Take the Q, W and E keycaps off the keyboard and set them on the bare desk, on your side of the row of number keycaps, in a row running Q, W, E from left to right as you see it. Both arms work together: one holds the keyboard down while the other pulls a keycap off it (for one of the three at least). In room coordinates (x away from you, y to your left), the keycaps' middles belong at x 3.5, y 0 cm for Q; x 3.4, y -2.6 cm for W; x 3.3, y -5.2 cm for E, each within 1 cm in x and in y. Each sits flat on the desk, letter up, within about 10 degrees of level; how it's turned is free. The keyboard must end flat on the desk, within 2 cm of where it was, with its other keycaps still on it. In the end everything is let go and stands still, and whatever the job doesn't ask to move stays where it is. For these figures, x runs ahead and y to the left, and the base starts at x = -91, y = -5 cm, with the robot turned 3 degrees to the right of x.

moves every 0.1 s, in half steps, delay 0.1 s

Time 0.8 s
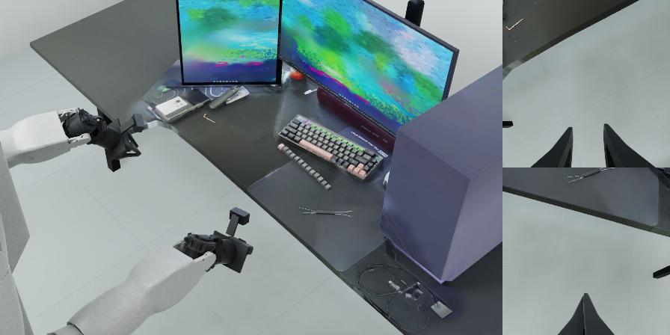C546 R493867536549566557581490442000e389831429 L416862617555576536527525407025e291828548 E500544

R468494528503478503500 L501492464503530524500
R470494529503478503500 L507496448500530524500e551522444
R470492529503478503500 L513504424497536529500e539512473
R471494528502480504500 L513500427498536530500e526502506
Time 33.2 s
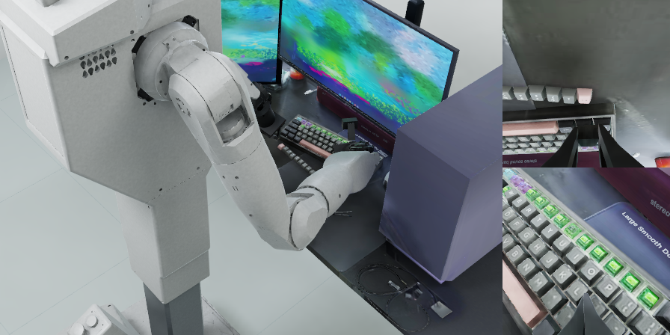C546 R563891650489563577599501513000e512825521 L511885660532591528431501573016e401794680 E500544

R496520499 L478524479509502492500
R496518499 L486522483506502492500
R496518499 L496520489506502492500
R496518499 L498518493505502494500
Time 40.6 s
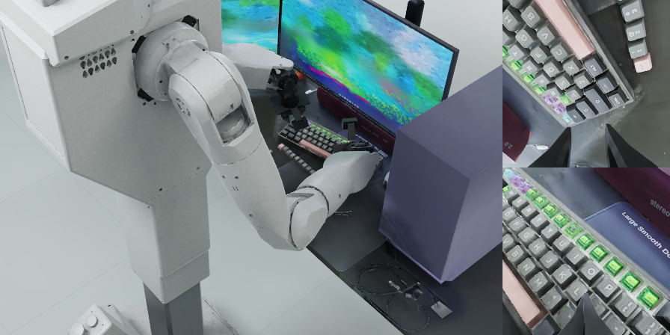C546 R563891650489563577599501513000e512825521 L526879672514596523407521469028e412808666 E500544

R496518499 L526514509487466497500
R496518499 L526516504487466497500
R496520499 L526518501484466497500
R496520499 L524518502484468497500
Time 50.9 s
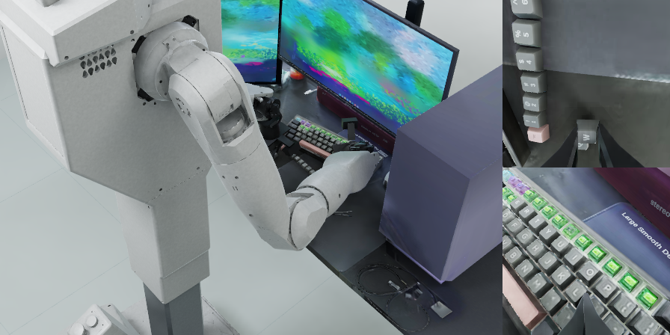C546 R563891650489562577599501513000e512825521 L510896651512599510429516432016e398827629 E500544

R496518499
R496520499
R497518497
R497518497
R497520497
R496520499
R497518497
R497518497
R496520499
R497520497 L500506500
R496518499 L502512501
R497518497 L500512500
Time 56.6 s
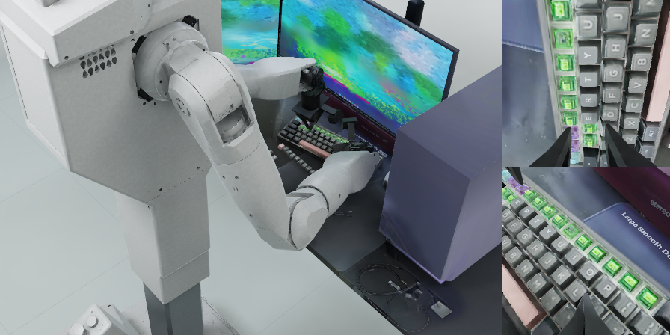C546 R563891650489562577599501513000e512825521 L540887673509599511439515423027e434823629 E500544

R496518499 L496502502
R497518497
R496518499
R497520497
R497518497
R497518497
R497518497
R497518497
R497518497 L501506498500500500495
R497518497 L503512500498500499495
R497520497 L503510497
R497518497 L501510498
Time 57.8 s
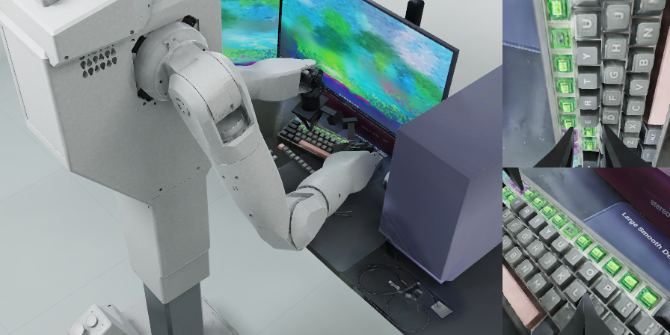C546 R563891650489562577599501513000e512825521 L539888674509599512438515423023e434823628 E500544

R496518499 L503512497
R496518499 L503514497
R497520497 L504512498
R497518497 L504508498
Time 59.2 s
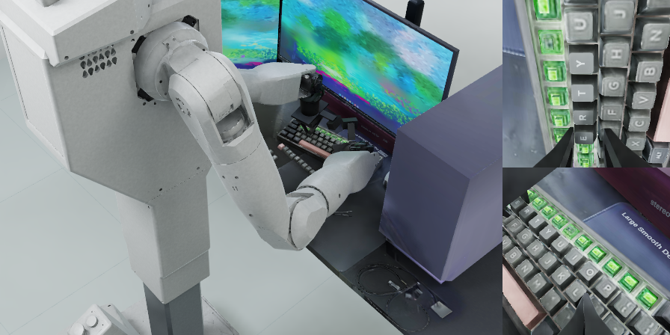C546 R563891650489562577599501513000e512825521 L540892673509599511439514422023e435823627 E500544

R497518497
R497518497
R496520499
R497520497
R497518497
R497518497
R497520497 L500500503
R497520497 L499500504
R496518499 L500500503502500501476
R497520497 L500500503500498500476
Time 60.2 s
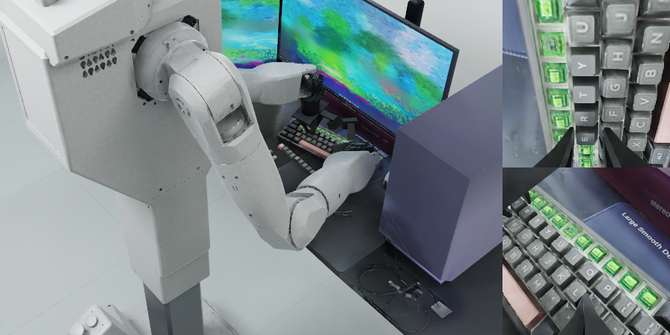C546 R563891651489562577599501513000e512825521 L540892674509599511438514422020e436823627 E500544

R497520497 L500498503500498500484
R497518497 L500500500500500500484
R497518497 L500500500500500500484
R497520497 L500494500
R497518497 L503488503
R497518497 L505484504
R497520497 L506482505
R497520497 L506478505
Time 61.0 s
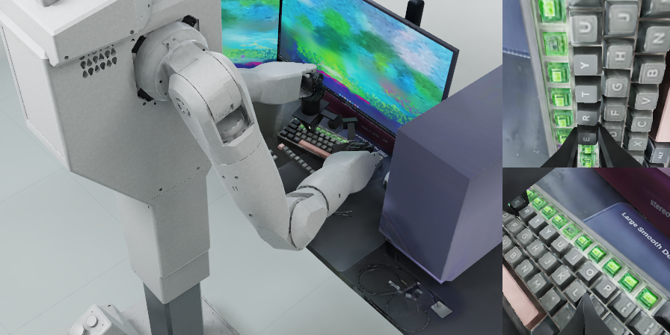C546 R563891651489562577599501513000e512825522 L540892674509599511439514422016e436823628 E500544

R496518499 L506472505
R497518497 L506464502
R495520496 L506460500
R497520497 L504478501
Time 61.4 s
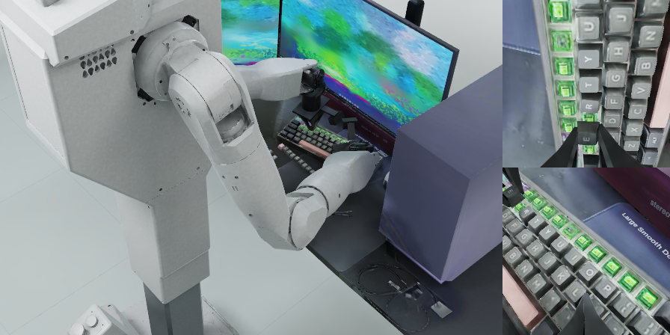C546 R563891651489562577599501513000e512825522 L541887674509599510439514422016e436823628 E500544

R497518497 L499496502
R497518497 L495502503
R497520497 L495502503
R495520496 L495502503
R497518497 L496502502
R497520497
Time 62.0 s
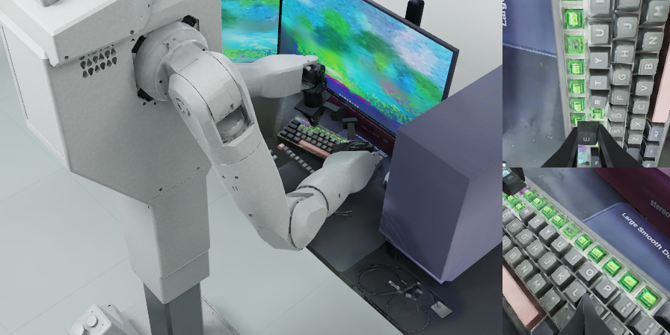C546 R563891651489562577599501513000e512825522 L542885674511599511439515422016e436823629 E500544

R495520496
R495518496
R497518497
R497520497
R495520496
R497518497
R497514497 L483496483
R495510496 L466492469
R495506496 L452496451
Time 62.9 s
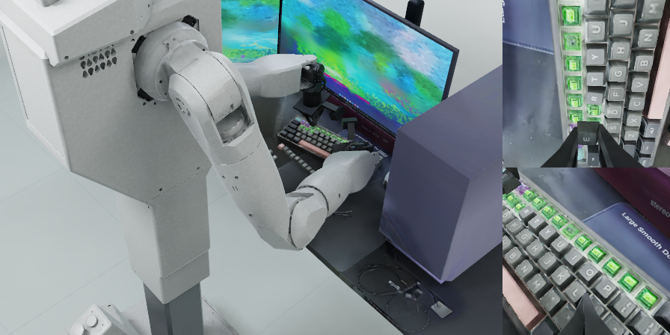C546 R563891651490563577599501513000e511825522 L540884673511599511440515422016e433823628 E500544

R495502496 L443504444
R494500498 L446506443
R496496499 L449508446
R496494499 L450510444e447518452
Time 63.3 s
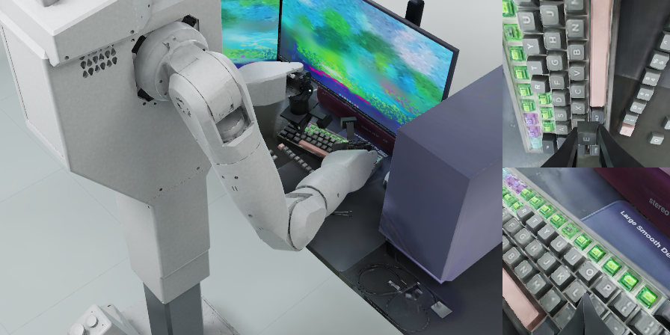C546 R563891651491564576599500511000e511826521 L530884663510599510440514422016e422827624 E500544

R497492500 L452510446e452516446
R496490499 L451524440
R496488499 L457530437
R497488497 L460528445
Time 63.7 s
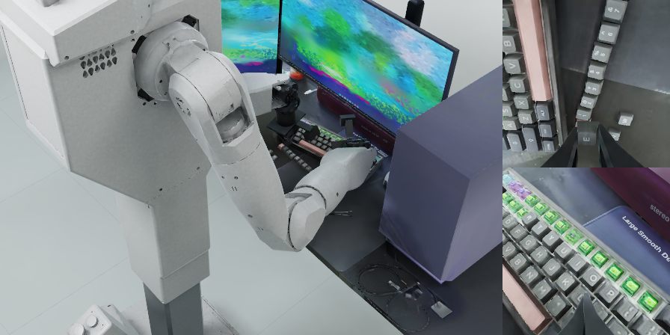C546 R562889651491564576599500511000e511826521 L520887653510599511439514422016e412830616 E500544

R495482493 L470538461e477508444
R492474491 L481546470e491506443
R484456481 L494538476
R478444473 L499526486
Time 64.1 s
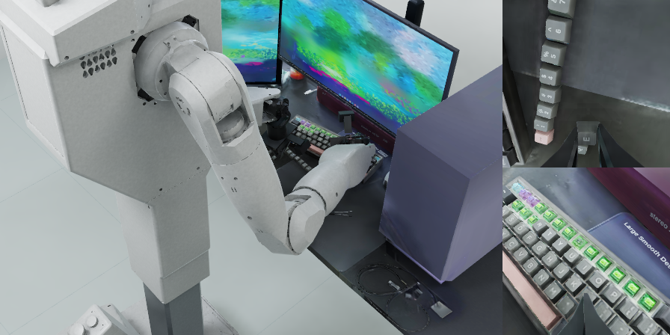C546 R560884650491564576599500512000e510826518 L514894647509599511440515421016e407832607 E500544

R481456476 L504512495
R478464468 L507508495e510500477
R473460458 L507506495e512500474
R475466465 L506506492
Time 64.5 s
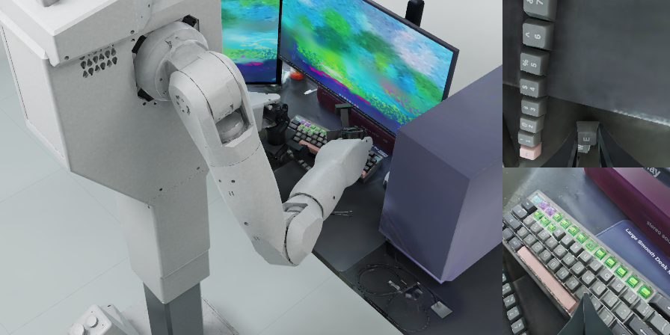C546 R556874645491564576599500512000e509826510 L514897647509599511440514422016e408832605 E500544

R480476467 L502508491
R480478467 L500508494
R486480483 L504502495501500498514
R495498490 L504500495501500498513
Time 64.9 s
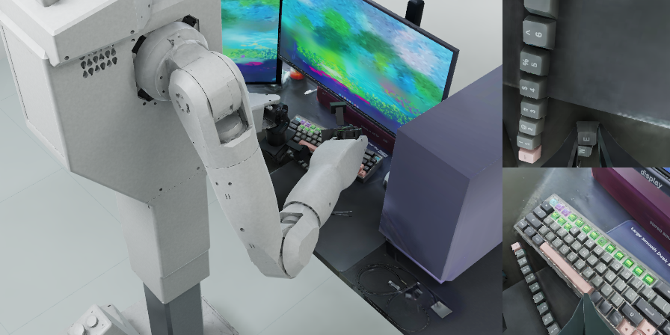C546 R552868640491564576599500512000e507826503 L514898647509599511440514421017e409832603 E500544

R498506496 L502500494500502500511
L499502492
L501502493e505500488
L500502494e505500488
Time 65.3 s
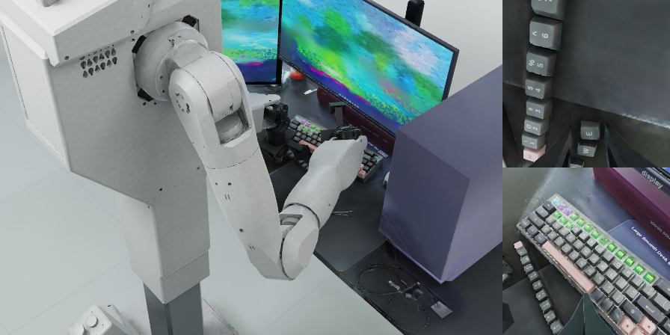C546 R552868639491564576599500512000e507826501 L515898647510599512440516422027e409832603 E500544

L502494491
L500486497
L500470500
L502456504
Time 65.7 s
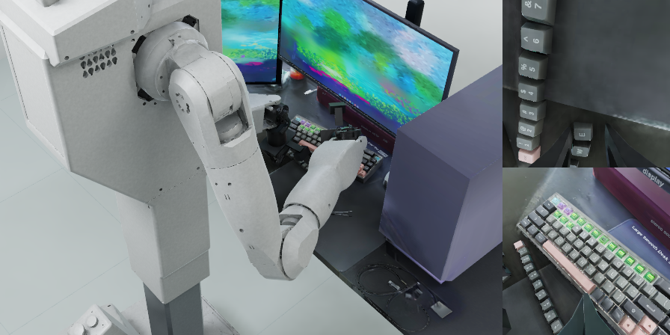C546 R552868639491564576599500512000e507826501 L515897645509599510439514422027e409832602 E500544

L501436511504500498517
L494426516504498498517
L496422517504498498509e495500503
L497452513e502500491
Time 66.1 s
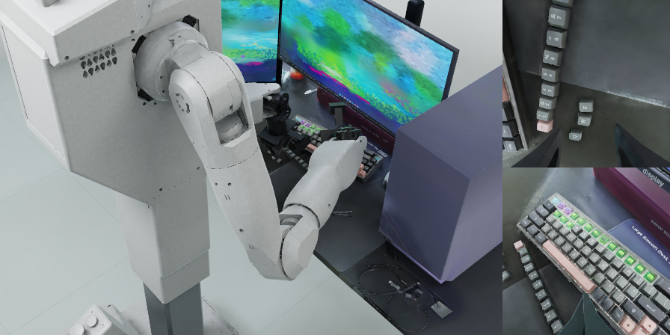C546 R552868639491564576599500512000e507826501 L514885645510599510439514422043e408832603 E500544

L495456509
L490448505
L491442511
L494452516
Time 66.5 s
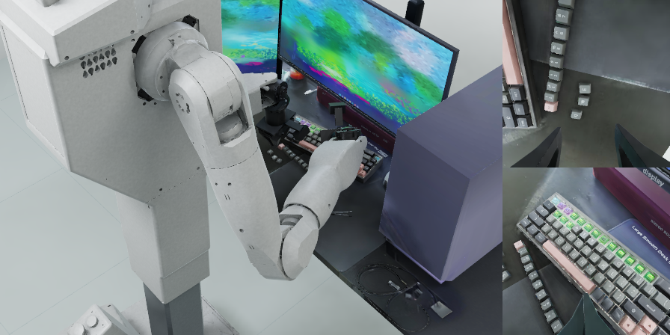C546 R552868639491564576599500512000e507826501 L513875644510599509439513422043e407832602 E500544

L494466516e505500491
L495472515e507500485
L498474511
L497478503
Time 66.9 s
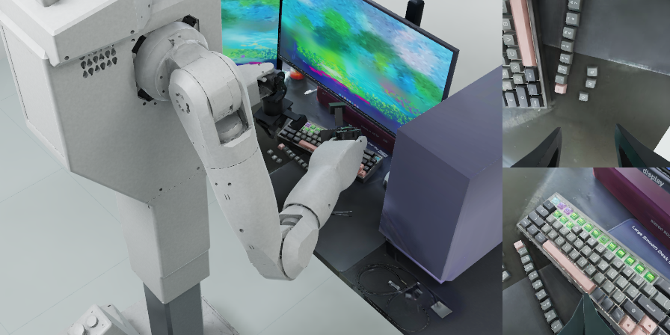C546 R552868639491564576599500512000e507826501 L511869647509599511440514421043e407832602 E500544

L498480506
L496482507
L495482509e507500485
L497480510e507500482
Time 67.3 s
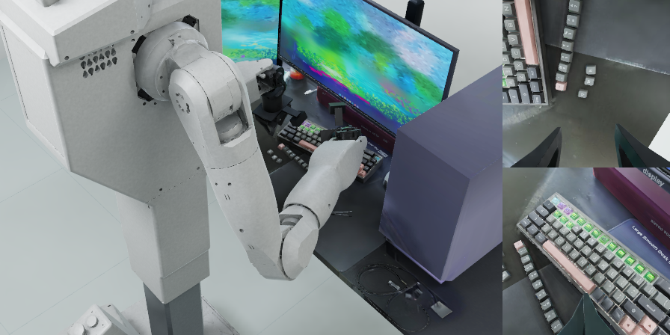C546 R552868639491564576599500512000e507826501 L511866646510599511440514422043e407832602 E500544

L500486503
L502490504
L499494507
L499496507
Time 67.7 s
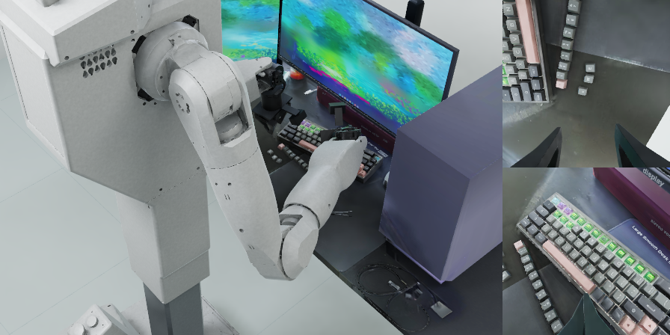C546 R552868639491564576599500512000e507826501 L510864646510599511439514422043e407832600 E500544

L499496507
L499496507
L500496506
L500498506
hold
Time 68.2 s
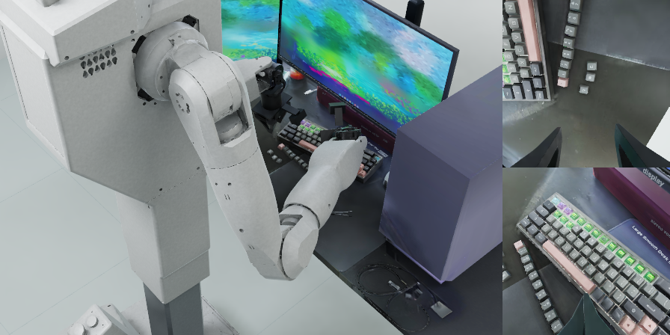C546 R552868639491564576599500512000e507826501 L510864646510599511439515422043e407832600 E500544

hold
hold
hold
hold
